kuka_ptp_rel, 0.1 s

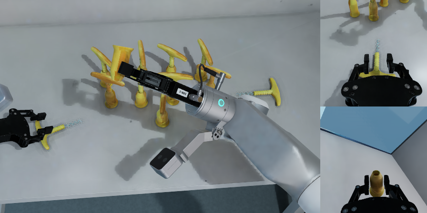R joints 66 21 -77 -53 -60 -22 -67, 530 49 355, 4 83 55, -61 -42 67, 28. L joints -52 37 46 -39 -32 -1 -64, 602 252 55, 44 -76 -47, -86 -50 0, 32. Camera 149 1 870, 52 -1 -85, -1 -100 1

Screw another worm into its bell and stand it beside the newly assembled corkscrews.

R: GRIP(0.0)
L: PTP_REL {A1 0.02, A2 0.05, A3 -0.01, A4 -0.08, A5 -0.03, A6 0.04, A7 0.03}
L: GRIP(31.8)
